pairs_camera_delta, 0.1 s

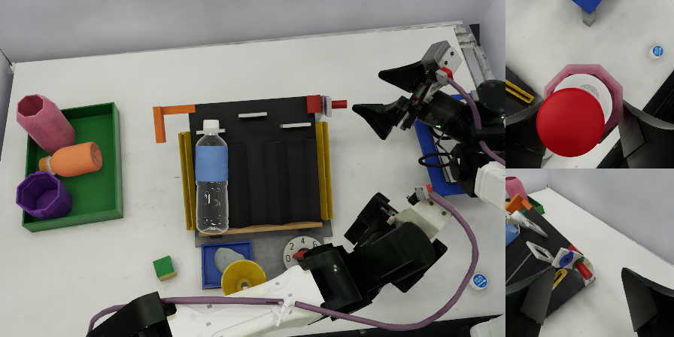R 214 -138 795, -80 -53 28, 60 -73 34, 86. L 235 121 753, 58 -28 76, 71 63 -31, 76. Camera 888, -2 -43 -90

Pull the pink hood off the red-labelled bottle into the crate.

R: rotation rx=-0.1 ry=+0.0 rz=+0.0 grip=+1 | L: position x=-4 y=-6 z=-15 rotation rx=+0.0 ry=-0.4 rz=+0.2 grip=-41
